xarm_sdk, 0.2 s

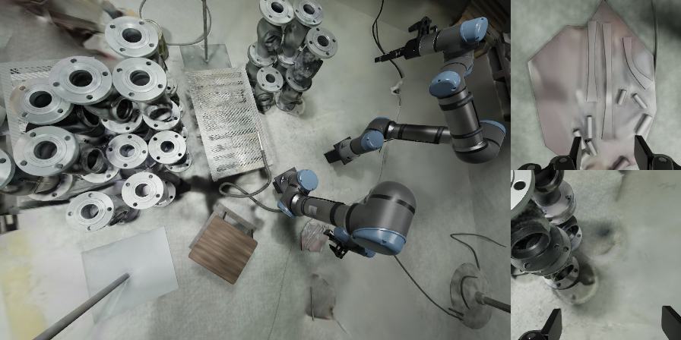R 376 -316 595, 47 0 -88, 0 -100 -1, 88. L -429 189 145, 0 0 -100, 96 29 0, 51. Camera 139 709 1172, 4 -27 -96, -47 -85 22
right.set_servo_cartesian([376.0, -316.2, 594.5, -179.6, -28.2, -0.4])
right.set_gripper_position(850)
left.set_servo_cartesian([-428.7, 188.7, 144.6, -179.9, -0.1, 107.0])
left.set_gripper_position(495)

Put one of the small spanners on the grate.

left.set_servo_cartesian([-419.6, 179.0, 72.6, -179.9, -0.1, 107.0])
left.set_gripper_position(253)
